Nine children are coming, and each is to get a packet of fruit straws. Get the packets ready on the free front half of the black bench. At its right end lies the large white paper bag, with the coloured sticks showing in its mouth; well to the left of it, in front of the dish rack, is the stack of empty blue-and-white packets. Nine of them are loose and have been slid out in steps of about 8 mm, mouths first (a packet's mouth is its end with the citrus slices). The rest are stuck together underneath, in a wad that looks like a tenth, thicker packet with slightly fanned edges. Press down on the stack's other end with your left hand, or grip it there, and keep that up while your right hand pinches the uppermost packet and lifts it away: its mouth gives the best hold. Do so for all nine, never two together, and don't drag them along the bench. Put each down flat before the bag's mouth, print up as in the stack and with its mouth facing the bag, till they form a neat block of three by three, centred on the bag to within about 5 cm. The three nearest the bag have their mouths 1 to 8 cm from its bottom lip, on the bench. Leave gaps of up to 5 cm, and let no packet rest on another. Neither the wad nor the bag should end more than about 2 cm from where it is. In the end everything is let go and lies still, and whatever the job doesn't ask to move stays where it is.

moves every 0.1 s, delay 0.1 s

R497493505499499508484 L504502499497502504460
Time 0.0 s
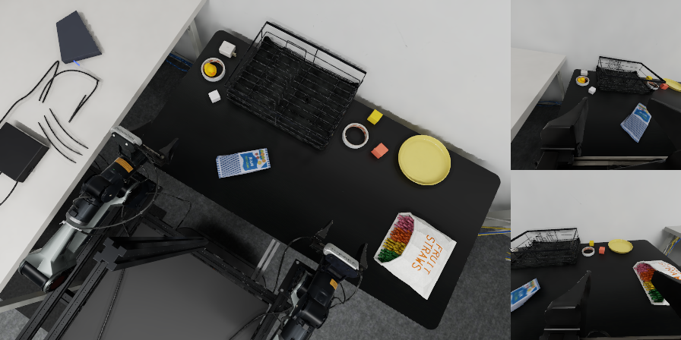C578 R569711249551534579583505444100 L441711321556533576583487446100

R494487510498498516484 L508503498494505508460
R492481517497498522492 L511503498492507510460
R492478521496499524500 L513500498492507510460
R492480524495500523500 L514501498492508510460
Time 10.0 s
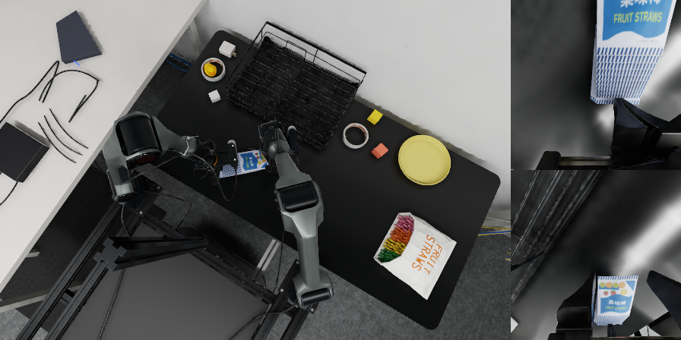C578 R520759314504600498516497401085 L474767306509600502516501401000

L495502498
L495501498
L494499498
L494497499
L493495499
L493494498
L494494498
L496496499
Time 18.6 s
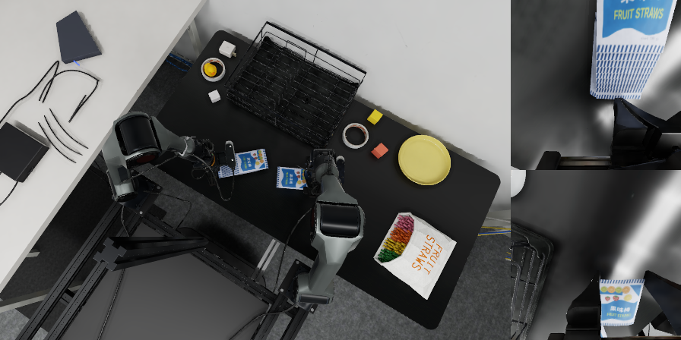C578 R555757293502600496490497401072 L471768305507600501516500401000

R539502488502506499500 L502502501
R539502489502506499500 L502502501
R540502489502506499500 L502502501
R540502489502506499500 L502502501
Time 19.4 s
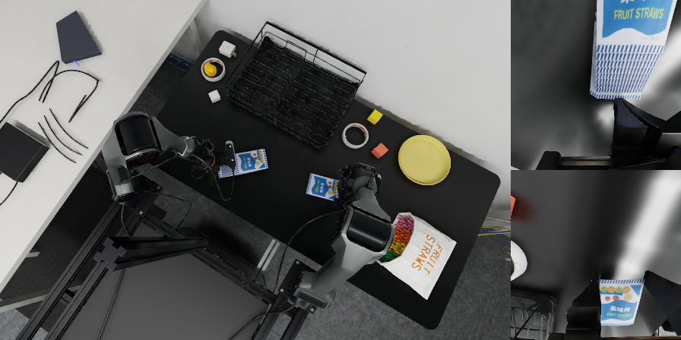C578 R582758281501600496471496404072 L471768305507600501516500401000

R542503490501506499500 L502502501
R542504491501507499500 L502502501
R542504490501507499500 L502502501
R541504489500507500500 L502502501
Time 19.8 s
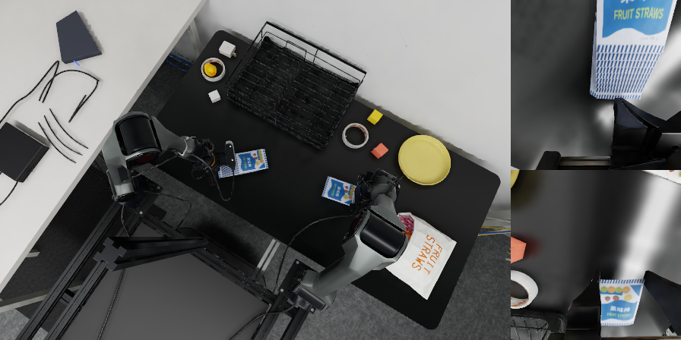C578 R594758278502600497464498407072 L471768305507600501516500401000

R541504488500506500500 L502502501
R541505487500506500500 L502502500
R540506487500507500500 L502502500
R536506489500507500500 L502502501
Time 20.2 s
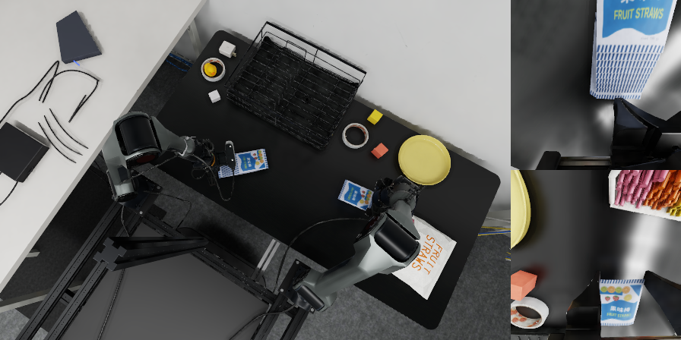C578 R609759272502600497456498410072 L471768305507600501516500401000

R527506492500505500500 L502502501
R520510495500503500500 L502502501
R517512497500502500500 L502502501
R516513498500502500500 L502502501
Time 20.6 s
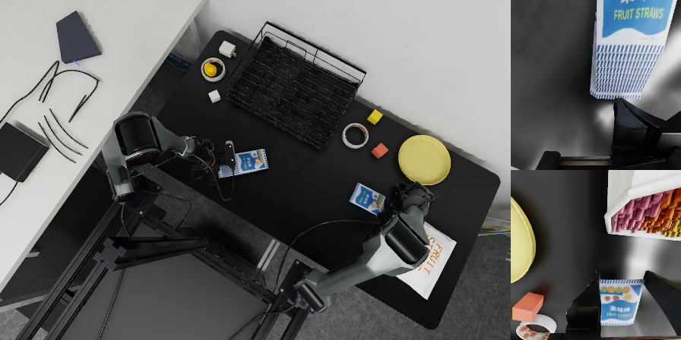C578 R617761269501600497451498413072 L471768305507600501516500401000

R514512498 L502502500
R512510499500502500500 L502502500
R509510501 L502502501
R508511502 L502502501
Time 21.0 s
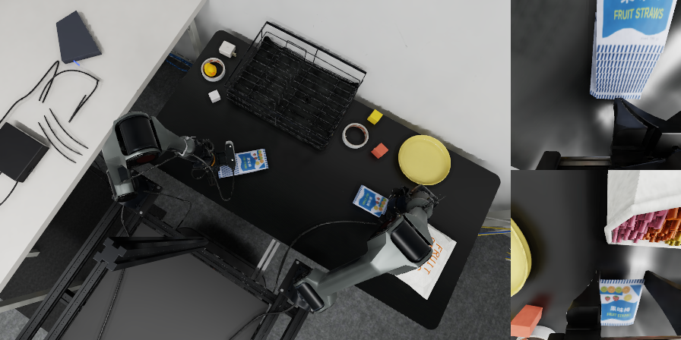C578 R619764268501600496450497414072 L471768305507600501516500401000

R506512503 L502502501
R506512503 L502502501
R506510504 L502502501
R506507504502500498507 L502502500
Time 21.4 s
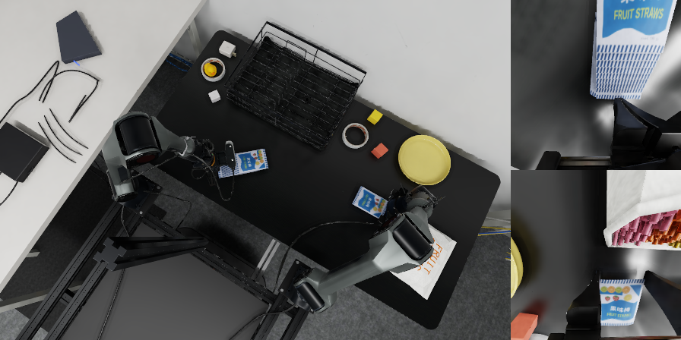C578 R619767267499600495449495414072 L471768305507600501516500401000

R507505505 L502502500
R506504504 L502502501
R505504504 L502502501
R504504504 L502502501
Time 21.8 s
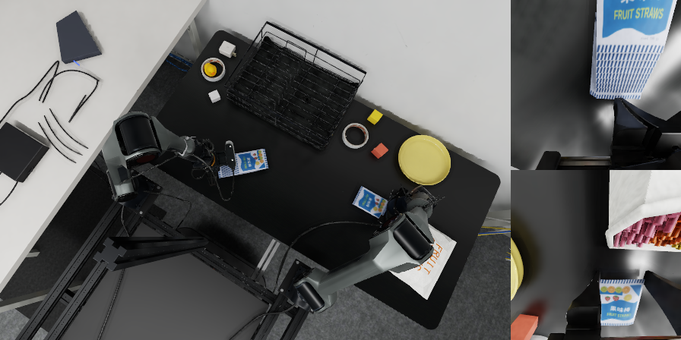C578 R620767267500600496449496414072 L471768305507600501516500401000

R504504503501500499514 L502502501
R504503503501500499513 L502502501
R503501503501500499507 L502502500
R502500502 L502502500
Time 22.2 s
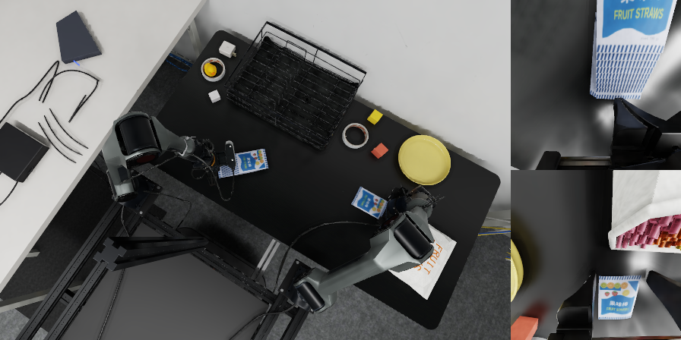C578 R620768268500600496449497414084 L471768305507600501516500401000

L502502501
L502502501
L502502501
L502502501
L502502501
L502502500
L502502500
L502502501
L502502501
L502502501
R495489500 L502502501
R491477501 L502502501
R478474502 L502502501
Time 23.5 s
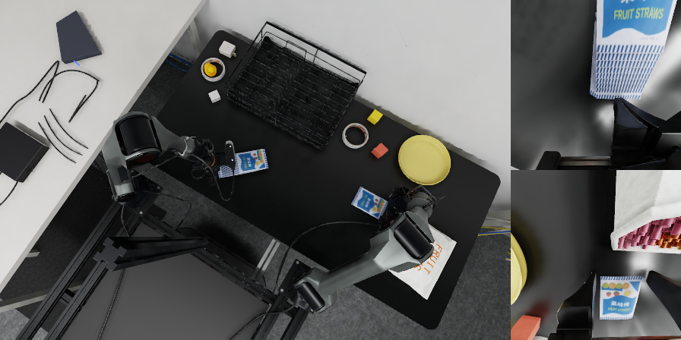C578 R621766269502600498449499414084 L471768305507600501516500401000

R465476502 L502502500
R454485501498499502500 L502502500
R451491501498498502500 L502502501
R452494502499496501500 L502502501
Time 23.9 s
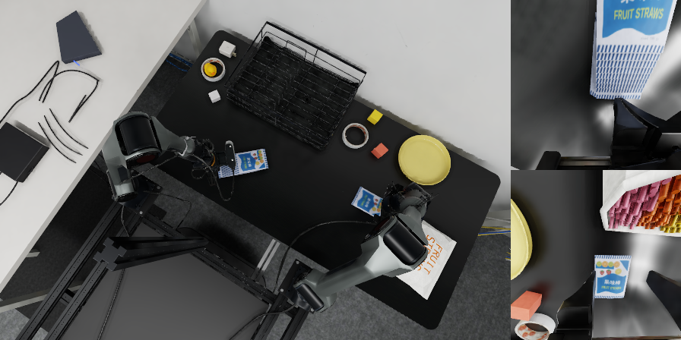C578 R609760269501600496452497412084 L471768305507600501516500401000

R453495503500494500500 L502502501
R454496506501493500500 L502502501
R455496507500492500500 L502502500
R456497510500492500500 L502502500
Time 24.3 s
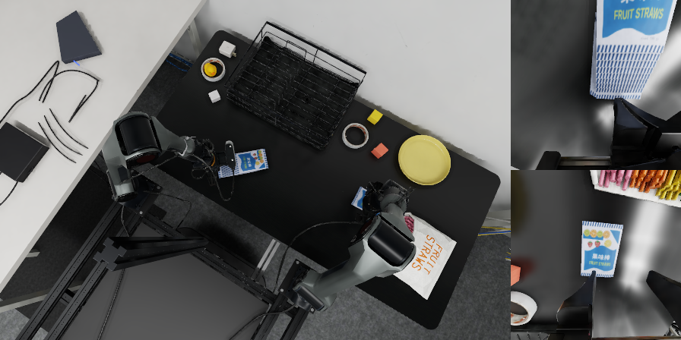C578 R595759271501600496460497409084 L471768305507600501516500401000

R456497511500493500500 L502502501
R457497514500493500500 L502502501
R458497515500493500500 L502502501
R460497518500493500500 L502502501
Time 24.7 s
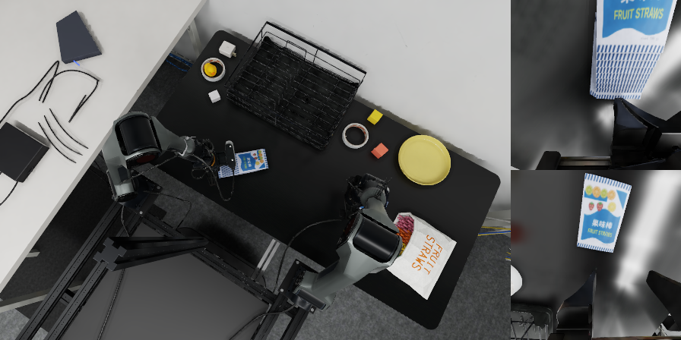C578 R581758277501600496469497405084 L471768305507600501516500401000

R460497519500493501500 L502502501
R461496521500493501500 L502502501
R462496523501493500500 L502502500
R462497522500493501500 L502502500
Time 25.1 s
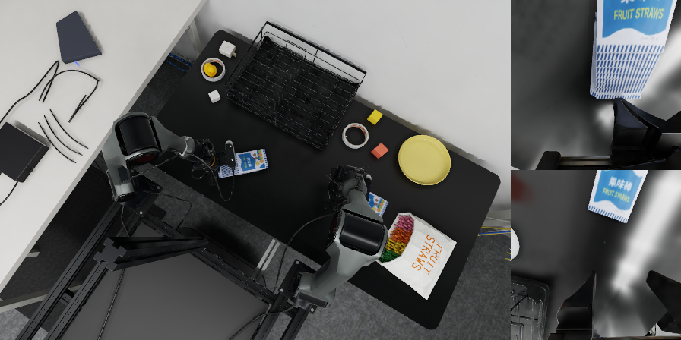C578 R570757284502600498478499402084 L471768305507600501516500401000

R461499520498493501500 L502502501
R461499520497493501500 L502502501
R461499519497493501500 L502502501
R462499519498493501500 L502502501
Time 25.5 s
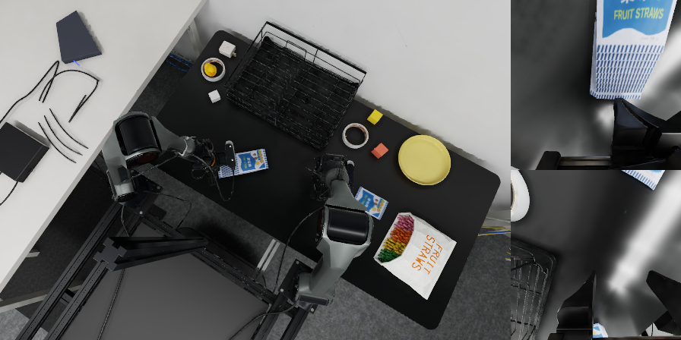C578 R558757292502600500488500401084 L471768305507600501516500401000

R462499519498493501500 L502502501
R462499519498493500500 L502502500
R462499519497493500500 L502502500
R462499518497493500500 L502502501
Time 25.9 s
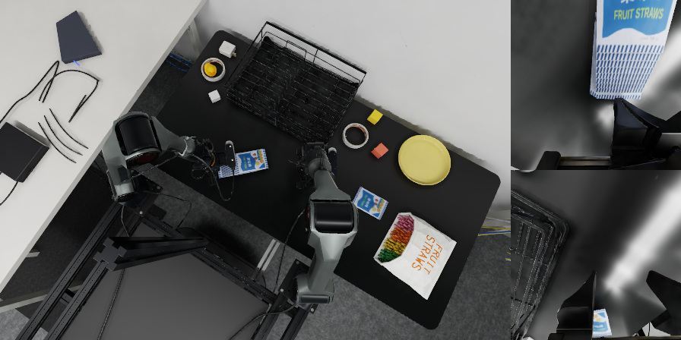C578 R544756302501600500499500400084 L471768305507600501516500401000

R462500518497492500500 L502502501
R462500517497492500500 L502502501
R464501515498493500500 L502502501
R475501508498496500500 L502502501
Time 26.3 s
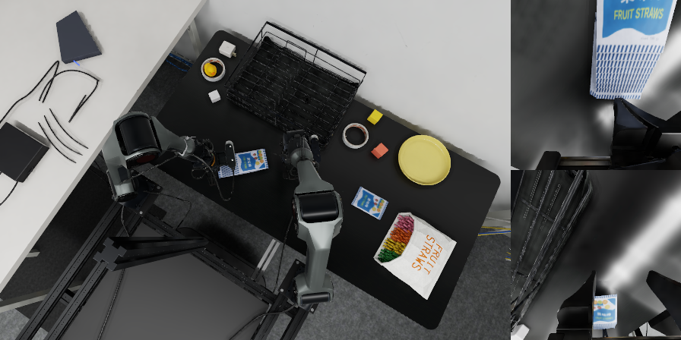C578 R532756310501600500510500401084 L471768305507600501516500401000

R478502505497497500500 L502502500
R480503504497497500500 L502502500
R481504504497497500500 L502502501
R483503502498497500500 L502502501
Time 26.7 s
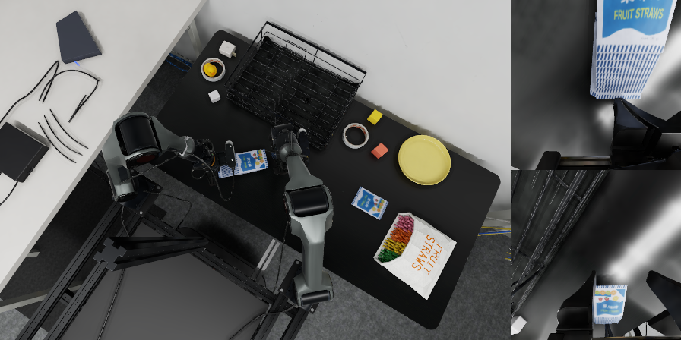C578 R526757313500600500514500401084 L471768305507600501516500401000

R487502500 L502502501
R490502499 L502502501
R491503498 L502502501
R491503497 L502502501
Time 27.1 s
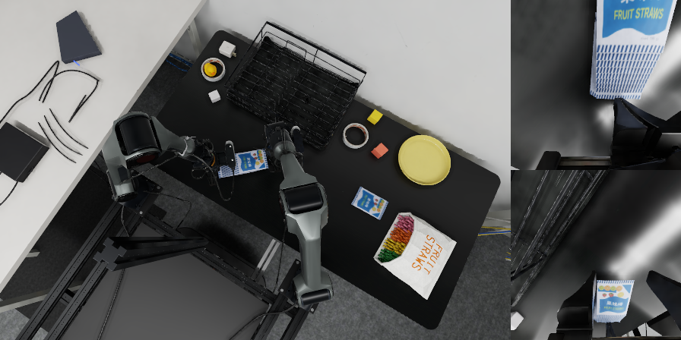C578 R522758315500600500517500401084 L471768305507600501516500401000

R491503497 L502502500
R490503497 L502502500
R492503497 L502502501
R494502497 L502502501
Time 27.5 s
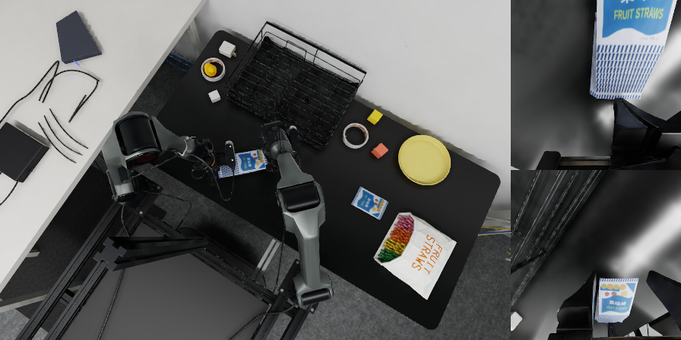C578 R520760315500600500517500401084 L471768305507600501516500401000

R497500496 L502502501
R498500496 L502502501
R499499495 L502502501
R498499496 L502502500
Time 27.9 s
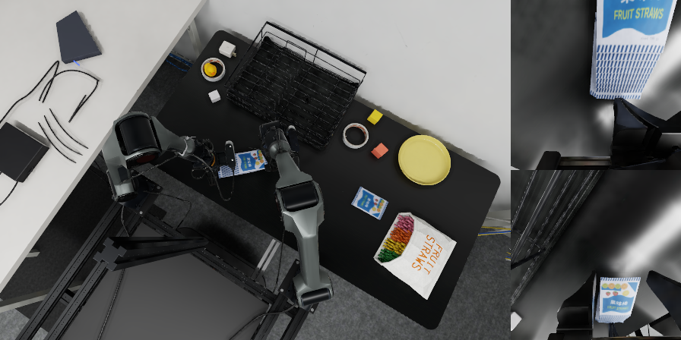C578 R519760315500600499517499401084 L471768305507600501516500401000

R499499496 L502502500
R499500498 L502502501
L502502501
L502502501
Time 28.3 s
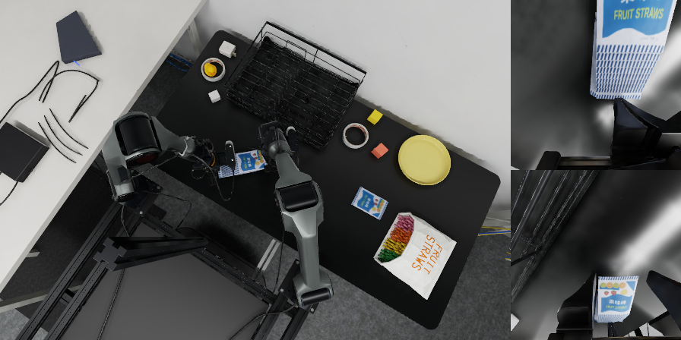C578 R519760314501600498516498401084 L471768305507600501516500401000

L502502501
R498503500 L502502501
R497505499 L502502500
R496507500501499500500 L502502500
R496508500 L502502501
R497509501 L502502501
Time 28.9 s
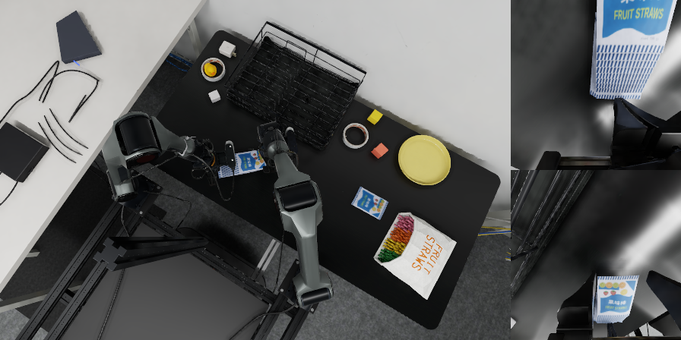C578 R518761314501600497517497401084 L471768305507600501516500401000

R498511501 L502502501
R499509500 L502502501
R500506499 L502502501
R500504499 L502502500
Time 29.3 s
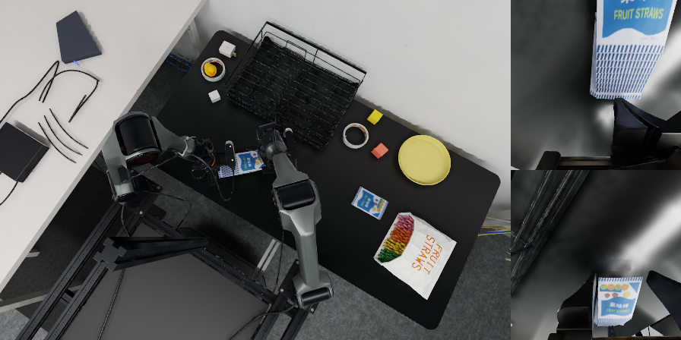C578 R517763314501600498517498401084 L471768305507600501516500401000

R500503499 L502502500
R500503499 L502502501
R500503499 L502502501
R500502500 L502502501
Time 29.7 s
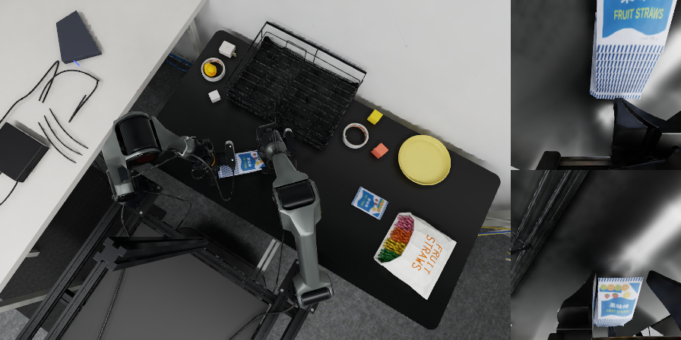C578 R517763314501600498517498401084 L471768305507600501516500401000

R501501500 L502502501
L502502501
L502502501
L502502500
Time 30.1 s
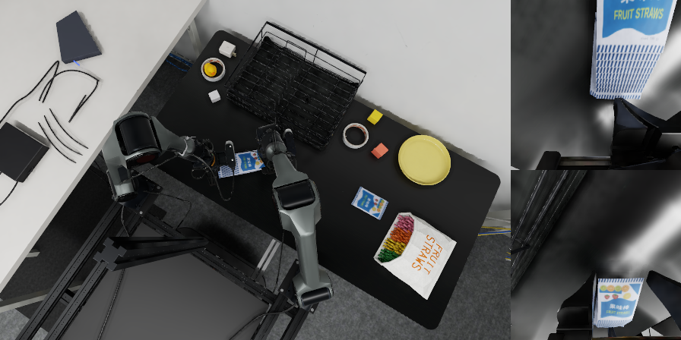C578 R517764314501600498517498401084 L471768305507600501516500401000

L502502500
R500500500501500500482 L502502501
R500500500501500500482 L502502501
R500500500500500500491 L502502501
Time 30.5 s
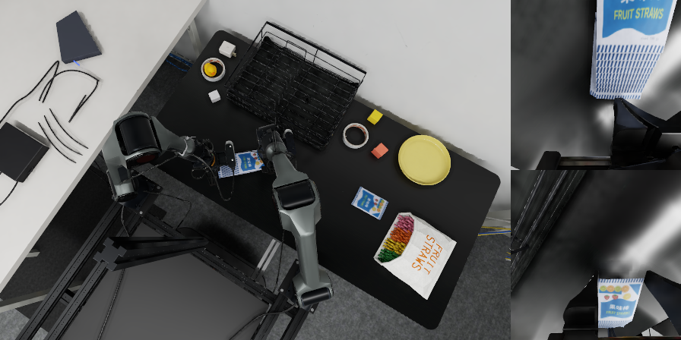C578 R517764313501600498517498401074 L471768305507600501516500401000

R500499501500500500495 L502502501
R500499501500500500495 L502502501
R500499501501500501495 L502502500
R500495501501500500505 L502502500
R500491500 L502502501
R502482498 L502502501
R505475498 L502502501
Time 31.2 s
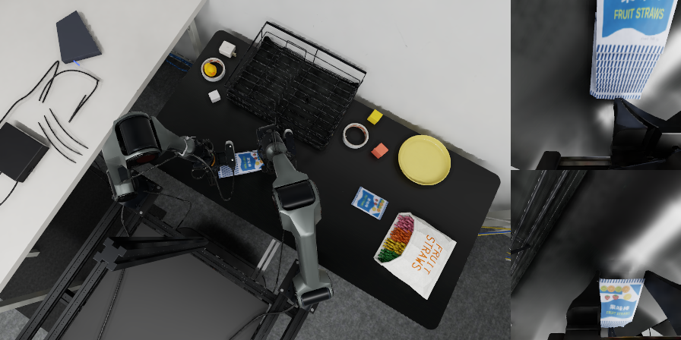C578 R517763314500600499517499401072 L471768305507600501516500401000

R505480497 L502502501
R503488496 L502502501
R503495496 L502502500
R503497496 L502502500
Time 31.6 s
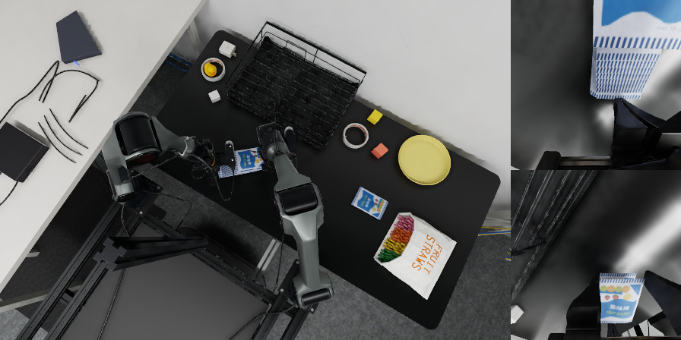C578 R517758314500600501517501401072 L471768305507600501516500401000

R503497497 L502502501
R503497497 L502502501
R503498497 L502502501
R502498499 L502502501
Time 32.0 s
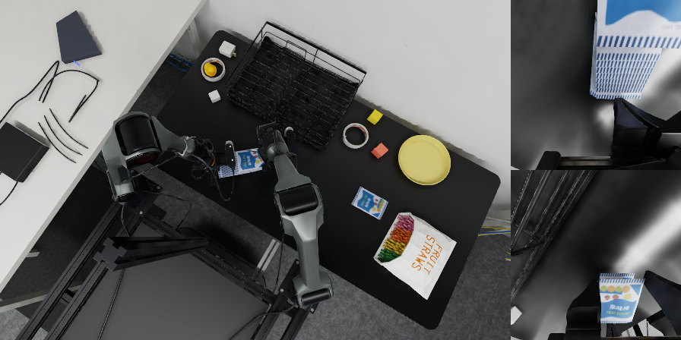C578 R517758313500600499517499401072 L471768305507600501516500401000

L502502501
L502502501
L502502500
L502502500
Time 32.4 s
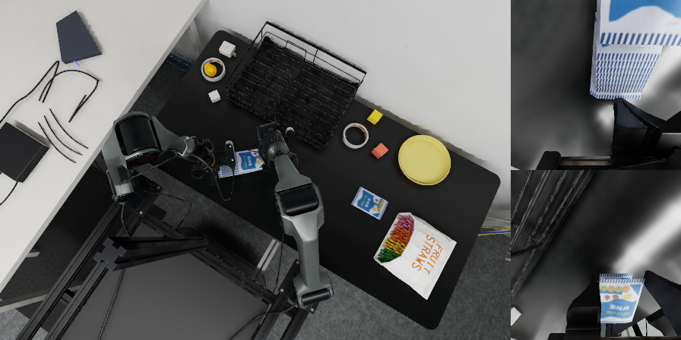C578 R518758313501600499516499401072 L471768305507600501516500401000

L502502501
R512500495500503501500 L502502501
R524501489500506501500 L502502501
R533502485500509500500 L502502501
R535503485501510501500 L502502501
R535503485502510501500 L502502500
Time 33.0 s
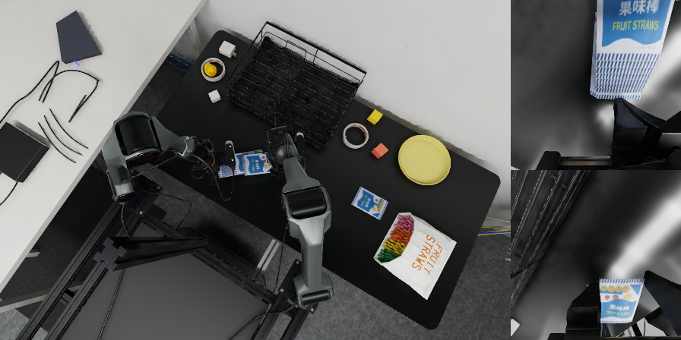C578 R526757308501600496510496401072 L471768305507600501516500401000

R535503486502511501500 L502502500
R535503486502511501500 L502502501
R535503486502510501500 L502502501
R535503485502510500500 L502502501
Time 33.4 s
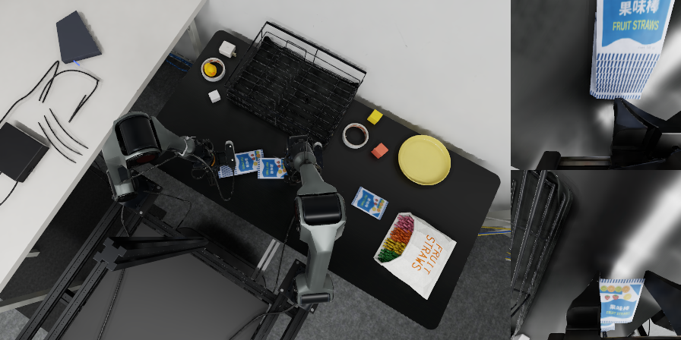C578 R540758302500600497497497400072 L471768305507600501516500401000

R535502485502510500500 L502502501
R535502486502510500500 L502502501
R536503487501510500500 L502502501
R538503488501510500500 L502502500
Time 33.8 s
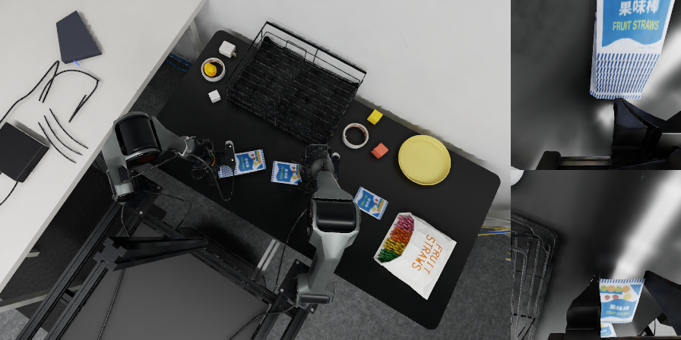C578 R552758296500600497484497401072 L471768305507600501516500401000

R538503489501510500500 L502502500
R539503490502509500500 L502502501
R539503491502509500500 L502502501
R539503491502509500500 L502502501
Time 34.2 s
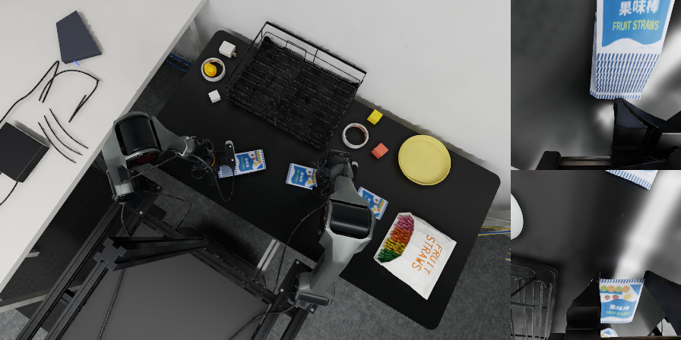C578 R564758292499600496474496404072 L471768305507600501516500401000

R539503492501510500500 L502502501
R539503491501510500500 L502502501
R539504492501510500500 L502502501
R540506494501509500500 L502502500
